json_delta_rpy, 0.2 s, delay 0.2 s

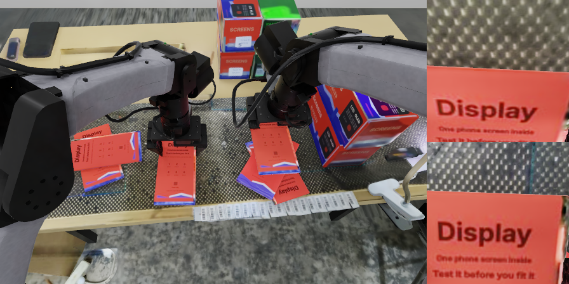R 400 -148 84, 24 0 -97, 4 -100 1, 82. L 362 67 30, -8 2 -100, 1 -100 -3, 82. Camera 52 5 555, 54 -3 -84, -3 -100 2

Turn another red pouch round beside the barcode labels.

{"right": {"grip": 0.81}, "left": {"position": {"x": 3.5, "y": -1.0, "z": -3.6}, "rotation": {"roll": -0.2, "pitch": 0.1, "yaw": 0.4}, "grip": 0.81}}
